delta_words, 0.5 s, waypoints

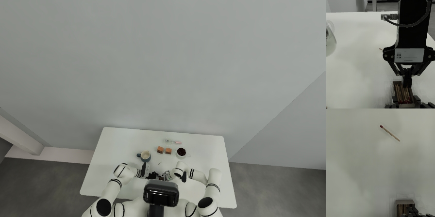R 41 1293 284, -28 96 3, -11 0 -99, 2. L 2 1303 295, 78 62 -6, -7 -1 -100, 31. Camera 1319, 2 79 62, 100 -3 0

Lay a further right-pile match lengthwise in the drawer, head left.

R down 1 away 1 ccw 2 close 2 L right 1 up 1 tipaway 0 close 2
